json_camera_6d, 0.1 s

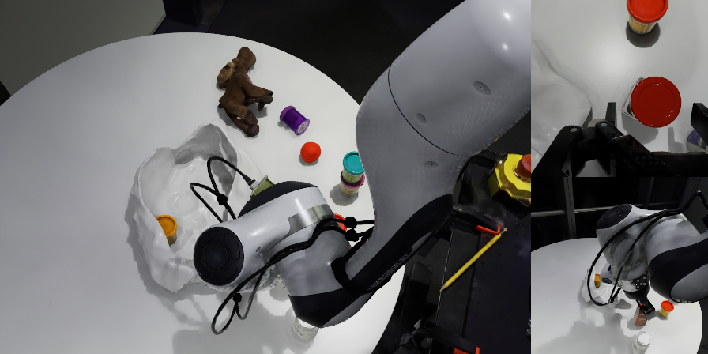R 43 156 913, 29 18 94, 73 59 -34, 67. Camera 972, 0 -49 -87
{"arm": {"position": [0.043, 0.156, 0.913], "rotation": [0.617, -0.786, -0.040, 0.731, 0.592, -0.339], "gripper": 0.067}}

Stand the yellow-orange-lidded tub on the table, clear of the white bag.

{"arm": {"position": [0.045, 0.155, 0.911], "rotation": [0.618, -0.785, -0.039, 0.731, 0.592, -0.338], "gripper": 0.066}}
